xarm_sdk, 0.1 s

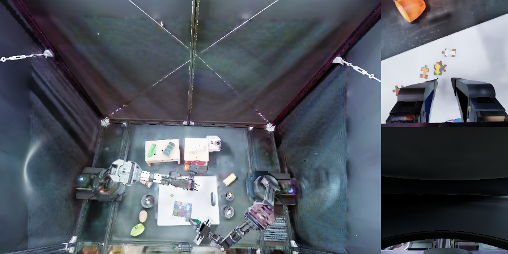R -189 -23 20, 53 78 -34, -83 56 -1, 0. L -4 -16 49, 14 -10 -99, -31 -95 5, 19. Camera -205 19 1252, 44 -2 -90, 2 -100 4
right.set_servo_cartesian([-188.8, -23.2, 20.2, -178.4, 69.9, -122.4])
right.set_gripper_position(0)
left.set_servo_cartesian([-3.9, -16.1, 48.6, 177.0, -9.3, -17.6])
left.set_gripper_position(254)

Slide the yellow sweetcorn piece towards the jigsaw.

right.set_servo_cartesian([-187.7, -25.3, 16.2, -177.9, 69.2, -122.2])
left.set_servo_cartesian([17.3, -19.7, 38.7, 178.2, -9.4, -19.2])
left.set_gripper_position(267)
